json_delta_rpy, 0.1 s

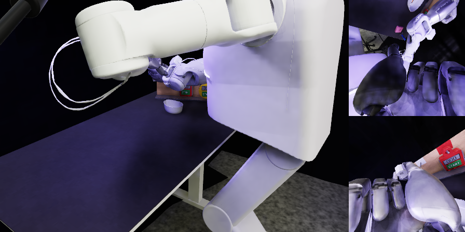R 602 -177 212, 63 -72 29, -76 -65 4, 27, tips -44 -81 197, -42 -114 197, -21 -78 100, -1 -80 94, 19 -82 88. L 346 61 307, 20 -77 -61, 6 -61 79, 93, tips -46 52 201, -47 161 199, -12 79 104, 7 80 96, 27 83 87. Camera -261 777 498, 57 -72 -40, -78 -62 0

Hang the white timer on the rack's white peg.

{"right": {"position": {"x": 2.7, "y": -10.9, "z": -24.5}, "rotation": {"roll": 7.7, "pitch": 4.5, "yaw": -3.3}, "grip": 0.15}, "left": {"grip": 1.00}}
